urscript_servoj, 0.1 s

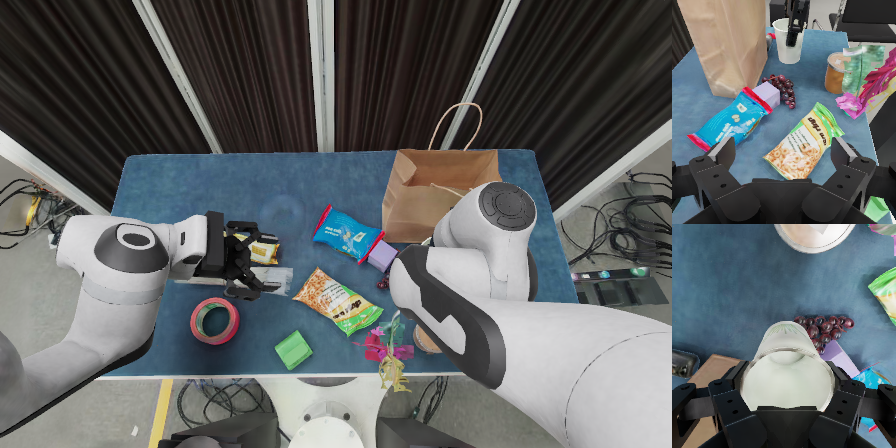R joints -7 -9 12 -156 6 155 121, 431 -218 152, 14 3 -99, -24 97 -1, 66. L joints -23 -14 23 -157 -68 129 88, 389 102 205, 13 -79 -61, -99 -17 1, 85. Camera 179 -33 869, 41 3 -91, 4 -100 -1
servoj([-0.1185, -0.1497, 0.2031, -2.7242, 0.1045, 2.7107, 2.1044]) # right
rq_move(57) # right
servoj([-0.4038, -0.2435, 0.4050, -2.7459, -1.1930, 2.2473, 1.5384]) # left
rq_move(0) # left

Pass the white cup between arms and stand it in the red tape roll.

servoj([-0.0685, -0.2263, 0.2603, -2.7622, 0.1420, 2.6739, 2.1896]) # right
servoj([-0.4244, -0.1422, 0.4537, -2.7330, -1.3692, 2.1461, 1.7232]) # left
